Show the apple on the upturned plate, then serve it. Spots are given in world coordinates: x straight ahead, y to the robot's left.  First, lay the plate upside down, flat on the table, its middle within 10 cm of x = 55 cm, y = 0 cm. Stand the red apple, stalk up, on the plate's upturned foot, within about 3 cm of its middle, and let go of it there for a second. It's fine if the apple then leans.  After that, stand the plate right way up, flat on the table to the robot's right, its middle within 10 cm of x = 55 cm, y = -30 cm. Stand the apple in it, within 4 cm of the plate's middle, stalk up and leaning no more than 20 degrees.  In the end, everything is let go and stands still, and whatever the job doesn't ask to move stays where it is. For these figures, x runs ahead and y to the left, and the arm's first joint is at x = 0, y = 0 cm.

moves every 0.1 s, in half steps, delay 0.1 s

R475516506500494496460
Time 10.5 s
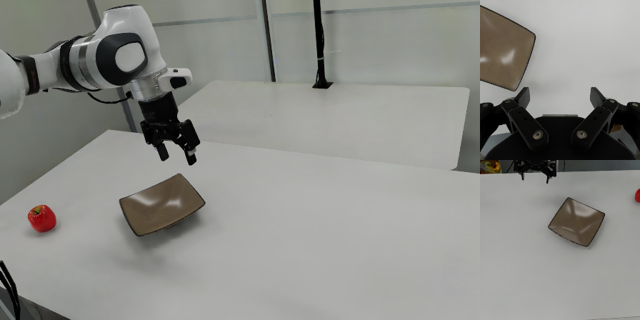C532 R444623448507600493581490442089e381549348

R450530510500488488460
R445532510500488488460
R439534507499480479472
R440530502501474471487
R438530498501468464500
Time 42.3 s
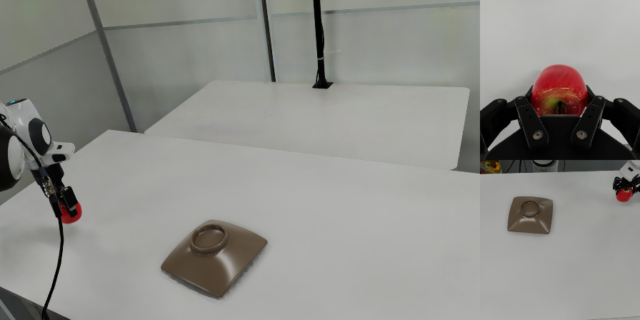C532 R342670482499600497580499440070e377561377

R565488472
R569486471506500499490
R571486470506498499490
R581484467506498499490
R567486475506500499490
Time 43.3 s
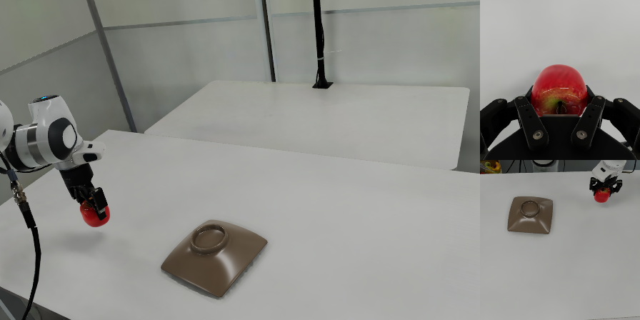C532 R369667470499600497580499440070e378553362

R573484474506500499490
R584482472506500499490
R569484479506500499490
R572484479508500498490
R574484476508498498490
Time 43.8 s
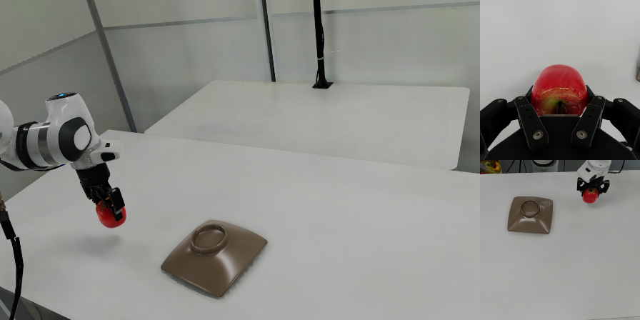C532 R383665465499600497580499440070e377551357

R584484472508498498490
R569484479505500497490
R572484479505500497490
R574484478505500497490
R584484472
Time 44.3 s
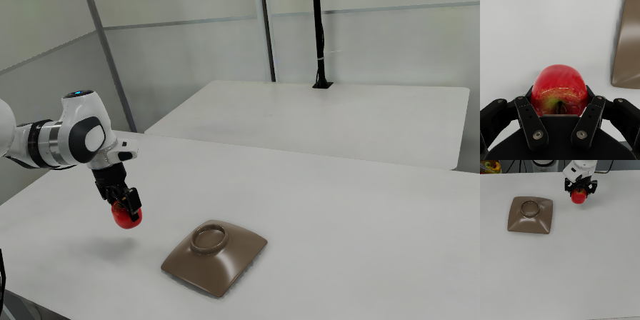C532 R396664459499600498580499440070e376550353

R569484479
R571484478
R572482477
R583482470
R567484475
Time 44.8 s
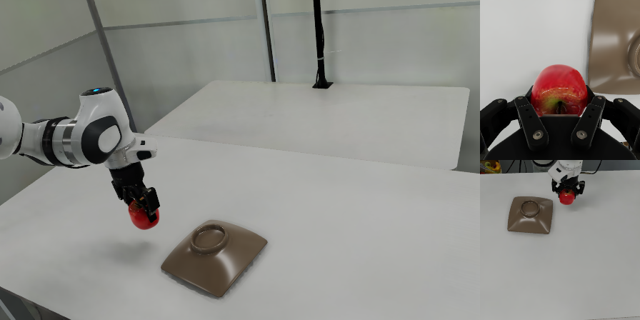C532 R410662454499600498580499440070e377549350

R570484473
R572484472
R582482469
R566484474
R569484474
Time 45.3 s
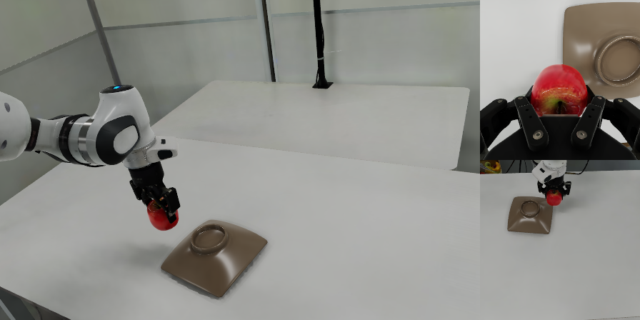C532 R424661449500600499580500440070e378549348

R573484474
R583484470
R568484477
R572486479
R571488482
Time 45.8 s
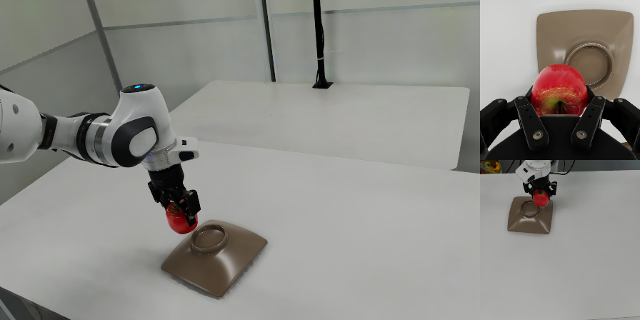C532 R437660442500600500580500440070e379549347

R572490484
R556492492
R549502496
R542510503
R542514503
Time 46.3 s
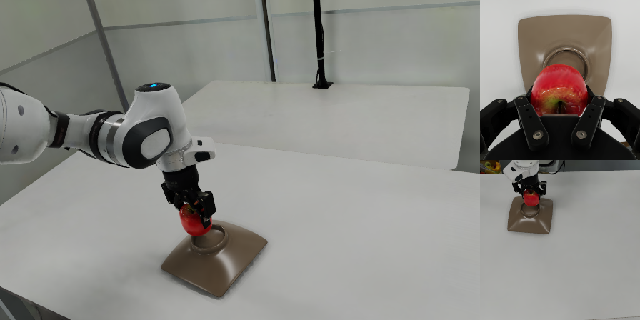C532 R446659438500600500580500440070e381549346

R537512507
R532514511
R526516515
R522520517
R523518519
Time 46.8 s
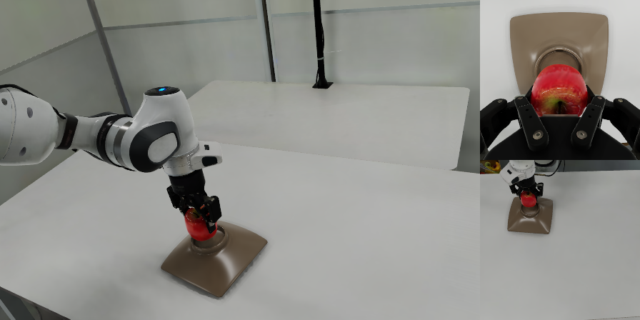C532 R448661436499600499580500440070e383549347

R523520519
R523522519
R522518517
R521514515502498496520
R521508515502498496520
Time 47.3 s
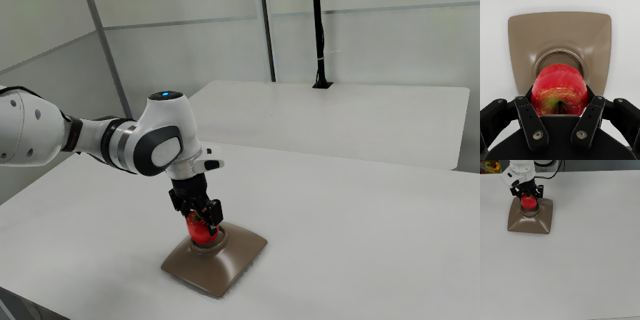C532 R448664436498600499580501440070e384550349

R521506515502498496520
R521504515502498496516
R521504515
R519504512
R515504509
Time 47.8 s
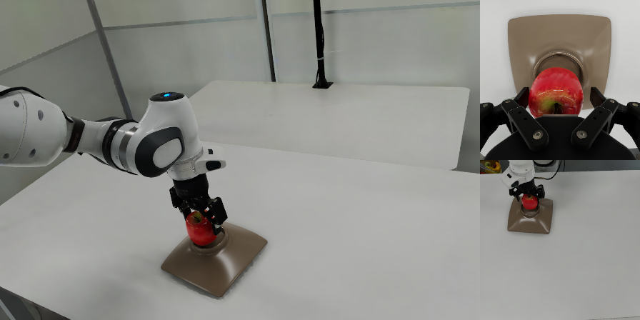C532 R449665437498600500580501440090e385550349

R509502506
R505500504
hold
hold
hold
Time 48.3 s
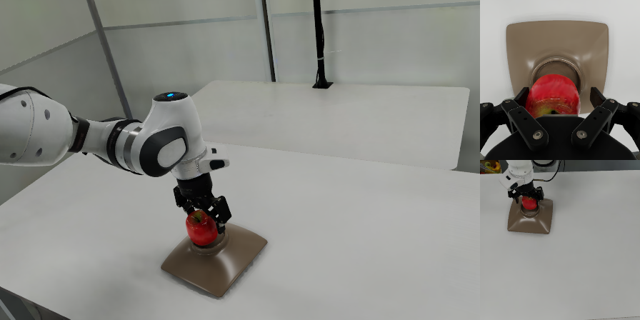C532 R451665438499600500581501441090e386551350

R496500498
R496500498
hold
hold
hold
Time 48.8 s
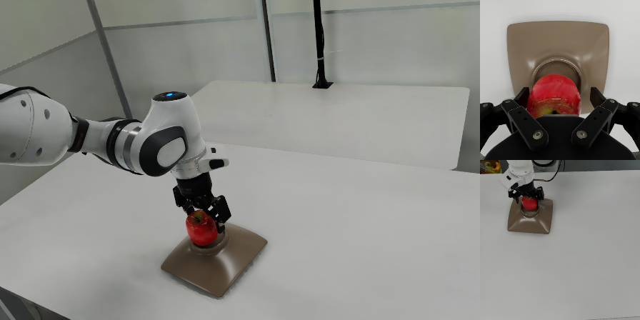C532 R451665438499600500581500441090e386550350

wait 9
R499466498
R498432497
R489396486
R481372477
R481400481
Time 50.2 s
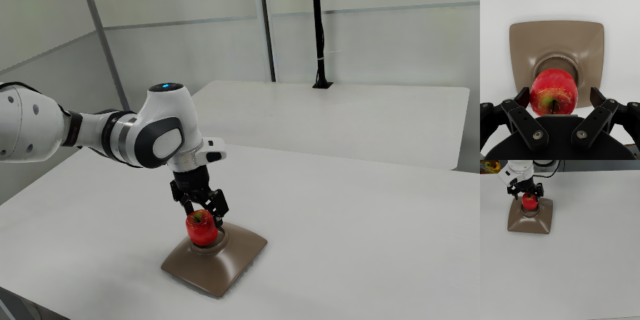C532 R451658437500600499580499440090e384550348

R484436489
R489474497
R492496502
R493502504
R494502506
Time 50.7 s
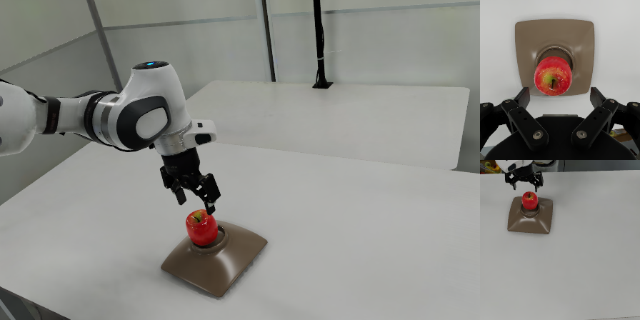C532 R449647434502600499580498440090e378548343

R494502506
R499502506
R500500504
hold
R502498503
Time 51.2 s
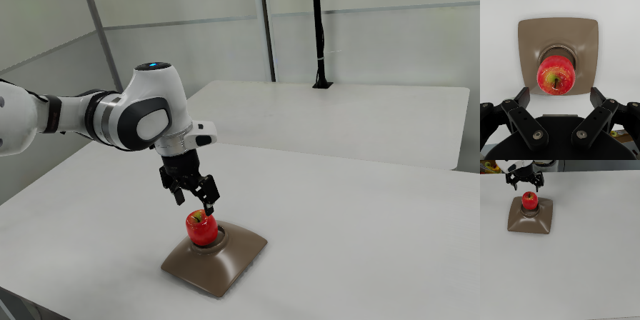C532 R448648435499600500580500440090e378548343

R502498503
R502498503
R502498503
hold
hold
hold
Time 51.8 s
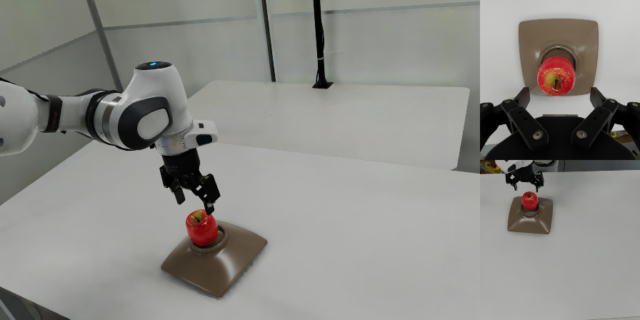C532 R449647435499600500581500441090e379548344

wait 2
R498522508
R497546518
R497568518
R501584516
R502580511
R502570503503504493500
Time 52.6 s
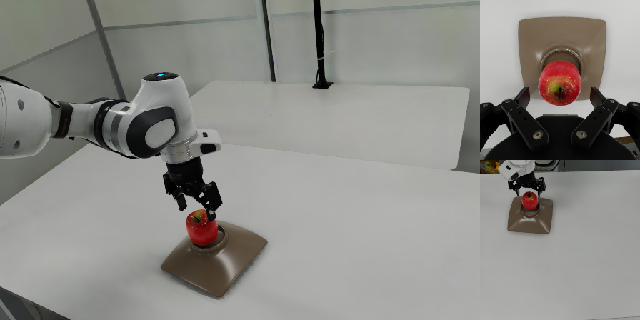C532 R448656437497600499581502442089e382549347

R501552502503504493500
R502538499502504492500
R502528499502504492500
R502524499502502492500
R503516498502502492460
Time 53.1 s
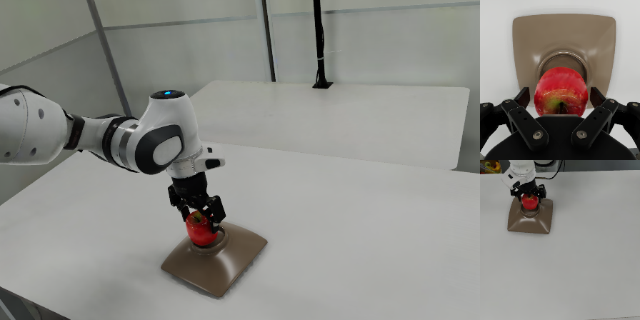C532 R448664438496600499581502441089e385550349

R503512498502502492460
R503508498500502493460
R505506497500502493460
R505506497500502493460
R505506497500502493460
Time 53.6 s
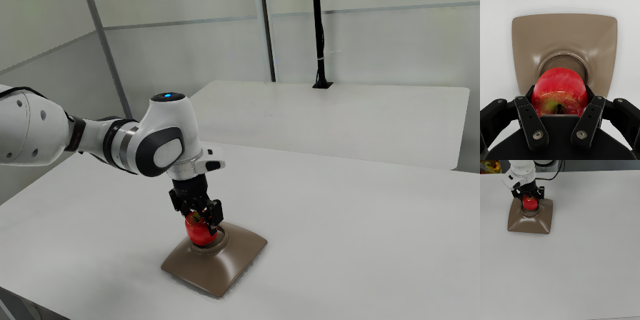C532 R448665438497600499581502441070e385550350

R502506496500502493460
R501506497
R500506496
R499504494
R499504494
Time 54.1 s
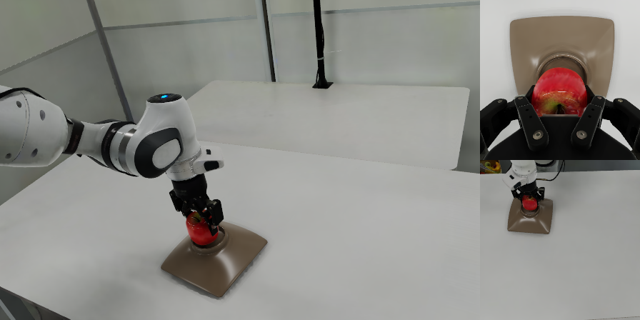C532 R448666438500600500580500441070e385550349

R504478495
R511452495
R512452497
R510456496
R507464496
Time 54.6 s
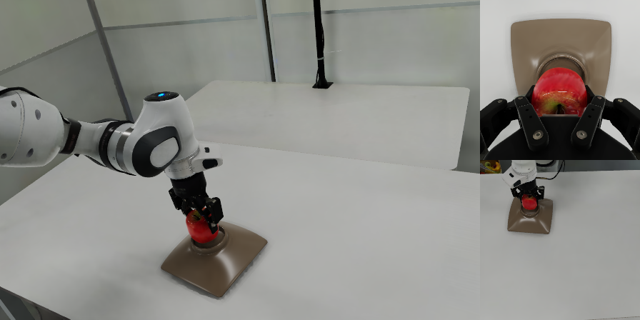C532 R449664439501600501580500440070e384550349

R506470494
R506474494
R507474496
R505476497
R503484498
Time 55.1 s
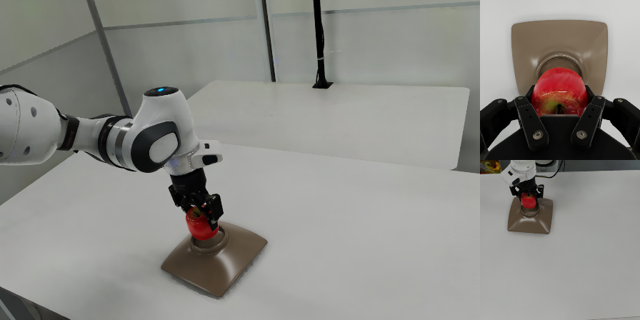C532 R449661438501600500580499440070e383550348

R500492500
R497500499
R497504499
R498504501
R498504501
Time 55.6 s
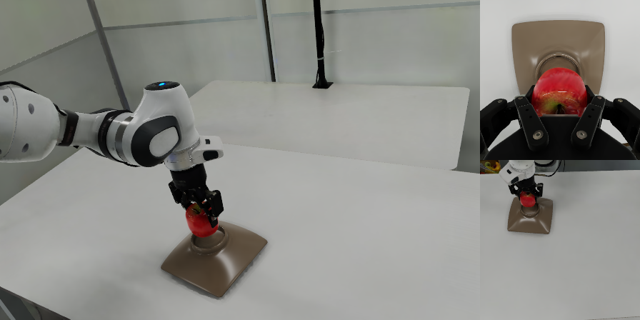C532 R450659438500600499580499440070e383550348

R498504501
R498504501
R498504501
R498504501
R498504501
R498504501
R525492506
R554480511
R580472516
R595470521
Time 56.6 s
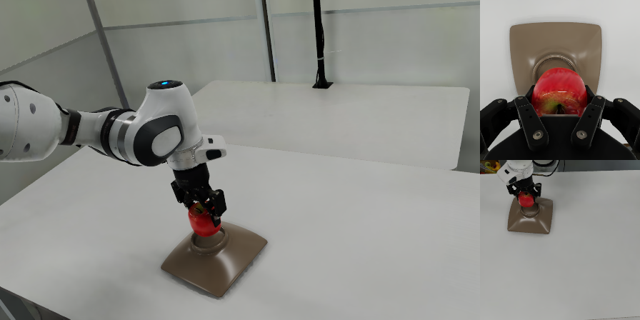C532 R453658437500600500580500441070e384550348

R603474526
R577484526
R580490526
R584494526
R597494527
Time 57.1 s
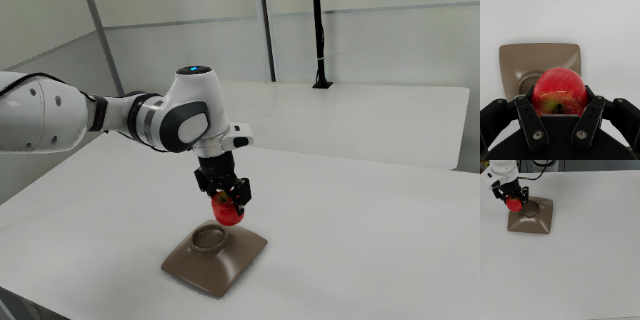C532 R468654439500600501580501440070e392553353

R582496522
R587504524
R592510523
R602514524
R585512520
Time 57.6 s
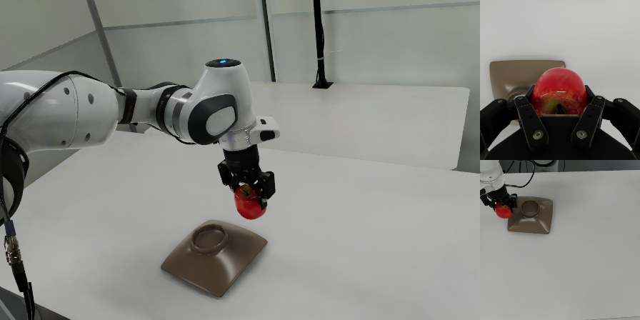C532 R482654442499600502580502440070e400557358

R584528521
R584540521
R588550521
R573542519
R569552516
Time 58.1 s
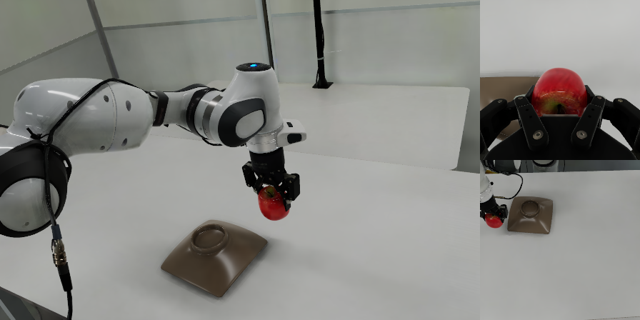C532 R495660444498600502580502440070e410564364

R564560517
R562562516
R552548515
R547546516499500494490
R543540516499500494490
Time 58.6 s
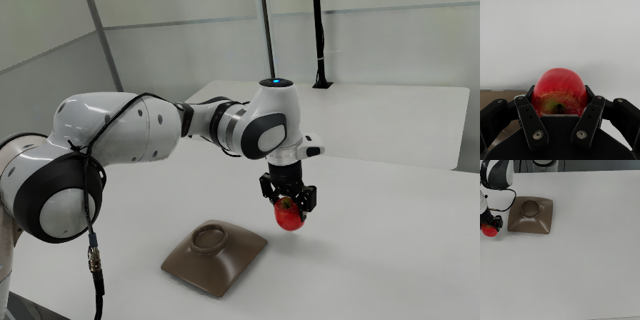C532 R502671445497600500580503440070e417572368

R538538516500498493490
R534530514500498493490
R529528513499498491490
R523524511498498492490
R521522511498498492490
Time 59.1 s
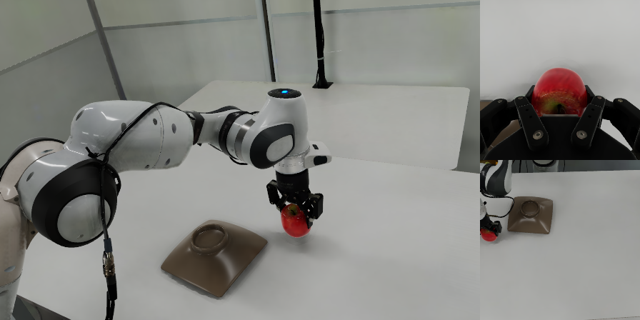C532 R505677446497600500580503440070e420576370

R521520511499500494490
R519520512500500493490
R519522512500500493490
R518518510500500493490
R517514508499500494520
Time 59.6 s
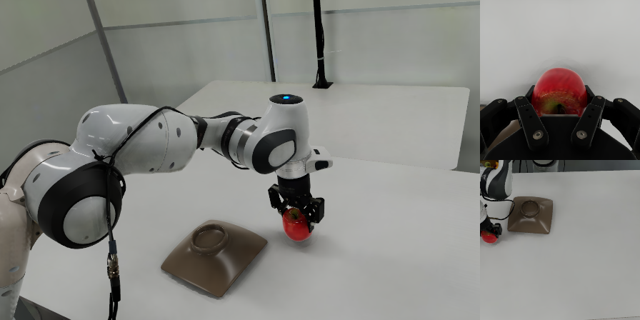C532 R506680446497600500580503440070e421577370

R517508508499500494520
R517504508499500494520
R515502509500500493516
R515502509500500493500
R514504508499500494500
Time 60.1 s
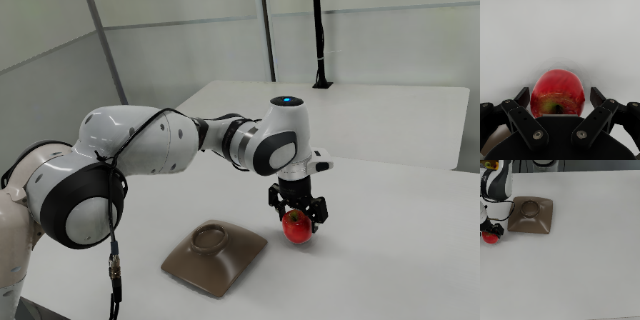C532 R506681446497600500580503440090e422578371

R509504506
R504504507
R501502506
R498500504
hold
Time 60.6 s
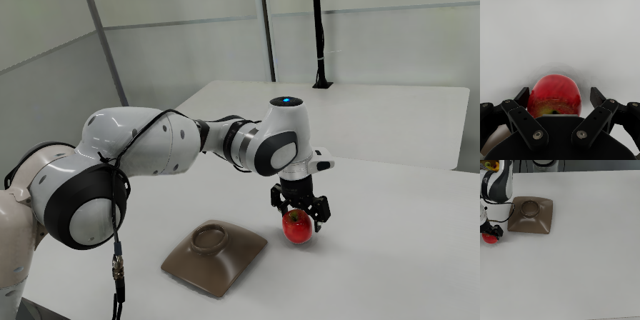C532 R508682447499600500580500440090e422579371

hold
hold
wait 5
R499460498501498502500
R499420498503498505500
R489402493513498518500
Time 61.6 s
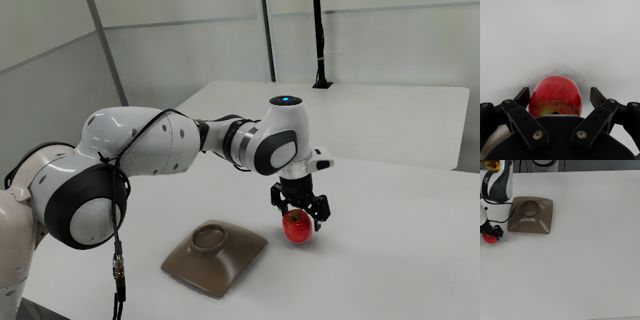C532 R509681448500600500580500440090e422579371

R476396484522498531500
R459418471529496543500
R446442462535496549500
R435464460538494550500
R428478460538494550500
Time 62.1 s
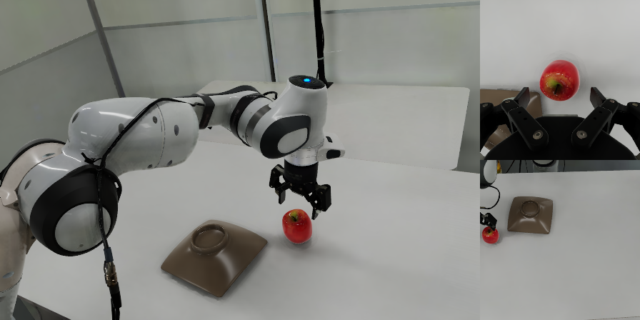C532 R506666444483598512577521440090e423575365

R421486459538494550500
R417488460539494549500
R415488461539494549500
R416488458541494548500
R417488460541496548500
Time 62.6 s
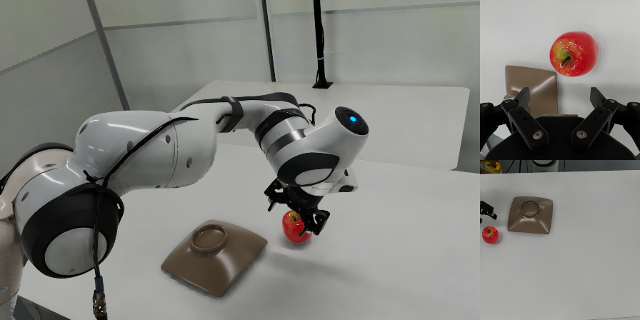C532 R496667435456584531567554448090e427574356

R419488460541496548500
R420490462541498548500
R425494466542498545500
R444492481534498533500
R450498491525498522500
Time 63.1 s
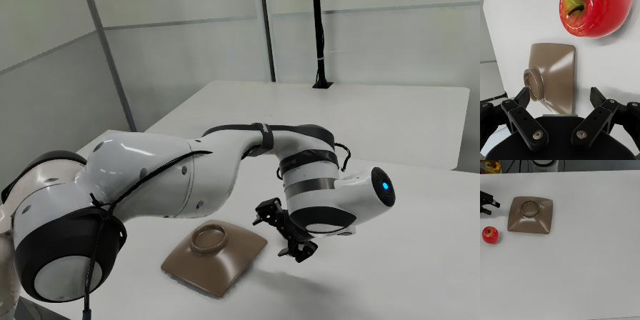C532 R484668426435562545548579461090e430575349

R453498500520498514500
R454498505517498508500
R455496504514500508500
R463492501513502506500
R469490500512502504500
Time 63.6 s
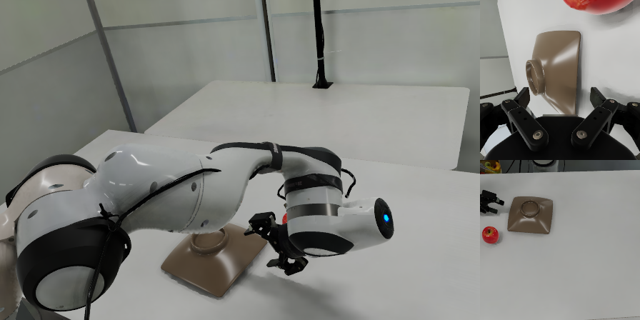C532 R478672424430554547542584466090e432576347

R472488501513502502500
R475488501513502502500
R473488502512504500500
R476486503512504500500
R482484504511504498500
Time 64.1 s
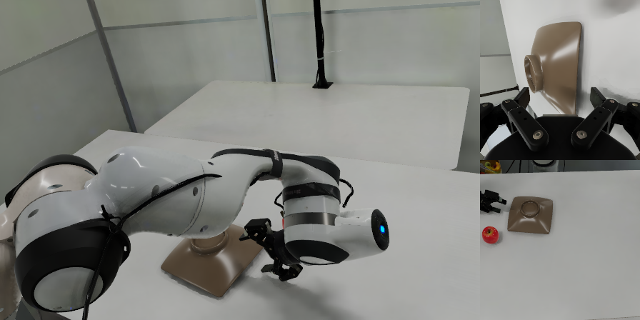C532 R474674423429552547540586468090e432576347

R487480506511504498500
R490478506511504498500
R491478508509504499500
R491478508509504499500
R493482504508502498500
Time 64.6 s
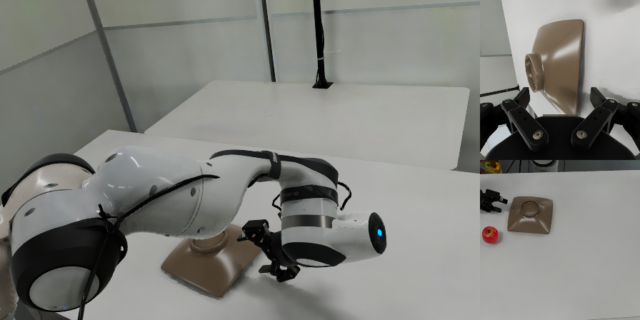C532 R473674423429551549540586469090e431575346

R494488501
R496494500
hold
hold
R501502502
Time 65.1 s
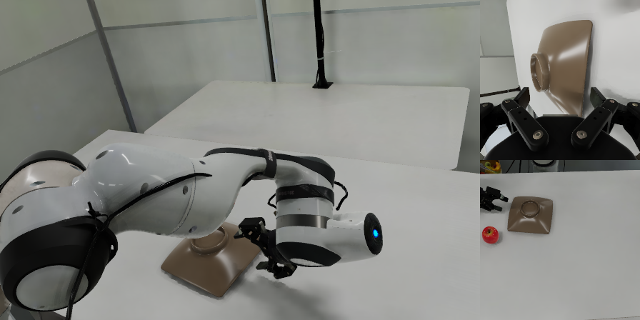C532 R472672423430550551541587471090e429573345

R504502502
R504502502
R504502502
R504502502
R504502502
R504502502
R504502502
R494518506497500499500
R486534511
R476538515
R471540518
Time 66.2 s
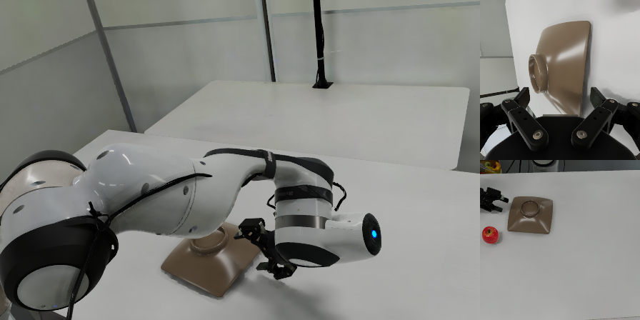C532 R472673424430551551541586471090e429573345

R471530518
R473522517
R476514515
R475510513
R477508512
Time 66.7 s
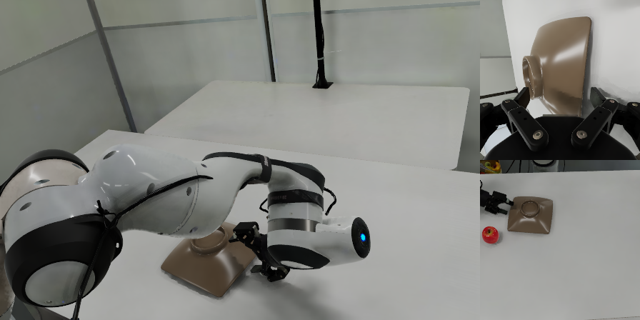C532 R468678427430551550541586470090e430573347

R476506510
R476506510
R475508509
R474508507
R474510507
